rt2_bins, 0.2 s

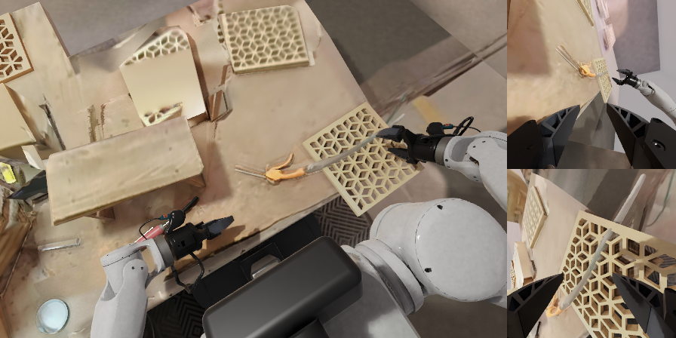R 169 -502 90, 62 19 -76, -64 -44 -63, 80. L 209 28 124, 0 -91 -41, -26 -40 88, 53. Camera 114 -2 853, 24 -14 -96, -50 -87 0

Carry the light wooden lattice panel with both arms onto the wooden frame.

0 96 147 128 142 101 114 0 124 96 122 120 143 124 89
